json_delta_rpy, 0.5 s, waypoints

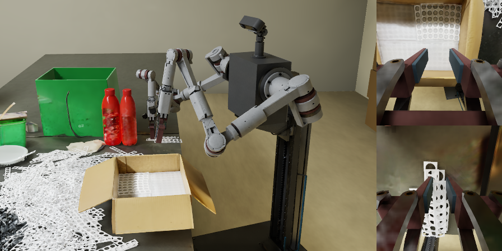R 405 -349 20, 4 10 -99, -36 -93 -11, 21. L 532 217 238, 17 -3 -98, -21 -98 0, 35. Camera 941 1678 839, -32 -88 -34, -94 34 0

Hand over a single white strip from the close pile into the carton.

{"right": {"position": {"x": 0.5, "y": -1.0, "z": 26.7}, "grip": 0.22}, "left": {"position": {"x": -0.5, "y": 0.3, "z": 18.4}, "rotation": {"roll": -0.1, "pitch": 0.0, "yaw": 0.0}}}
